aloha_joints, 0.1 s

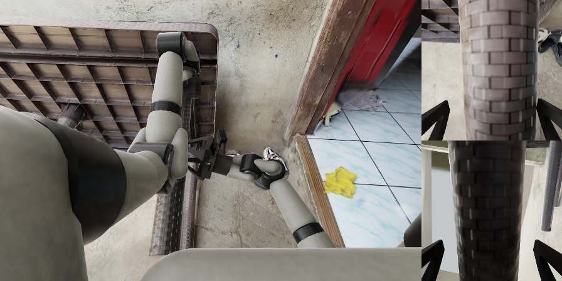R joints 10 6 -18 -103 77 58 -18, 453 133 693, 24 96 14, 16 11 -98, 89. L joints -31 -11 4 -86 3 88 12, 669 162 744, 50 10 -86, 2 -99 -11, 89. Torso joints 420. Base. Camera 66 59 1139, 70 0 -71, 0 -100 0
[-0.534, -0.189, 0.078, -1.498, 0.052, 1.529, 0.212, 0.99, 0.173, 0.100, -0.308, -1.789, 1.350, 1.013, -0.309, 0.99, 0.420, 0.000, 0.000, 0.000]

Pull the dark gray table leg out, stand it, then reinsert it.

[-0.528, -0.209, 0.078, -1.498, -0.029, 1.528, 0.144, 0.99, 0.167, 0.076, -0.322, -1.772, 1.341, 1.002, -0.301, 0.99, 0.420, 0.000, 0.000, 0.000]
